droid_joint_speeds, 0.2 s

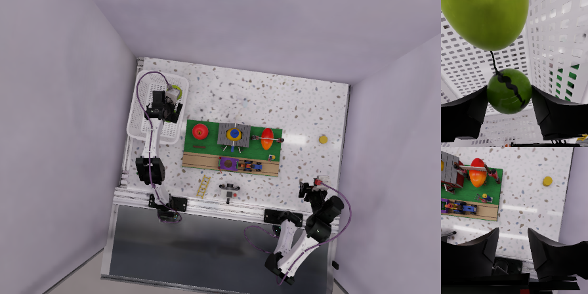R joints -28 48 62 -61 -27 -25, 207 -337 236, 74 12 -66, 15 -99 -1, 56. L joints 7 125 102 -49 7 20, 459 352 47, 31 -8 -95, -25 -97 0, 79. Camera 274 52 1429, 4 1 -100, 13 -99 -1

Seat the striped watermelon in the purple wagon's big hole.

[0.00, 0.00, 0.00, 0.00, 0.00, 0.00, 0.36, 0.00, -0.13, 0.31, -0.45, 0.00, 0.00, 0.22]
